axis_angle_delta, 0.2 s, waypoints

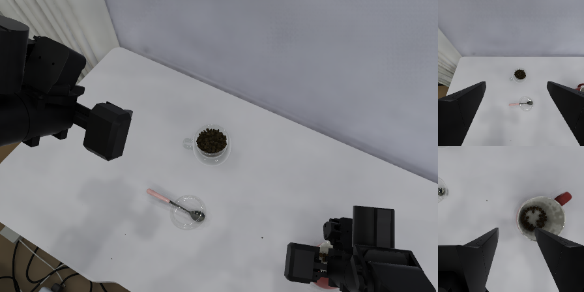R 385 -108 130, 23 27 -94, 38 -91 -16, 51. L 350 294 415, 75 -2 -66, -1 -100 2, 86. Camera 162 -6 823, 44 25 -86, 49 -87 0

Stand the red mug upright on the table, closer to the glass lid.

right position: 0.3 0.2 -1.1; rotation: 0.08 0.47 0.88 1.1; gripper: 4.6
left position: 0.0 0.0 0.0; rotation: 0.14 -0.97 0.18 0.1
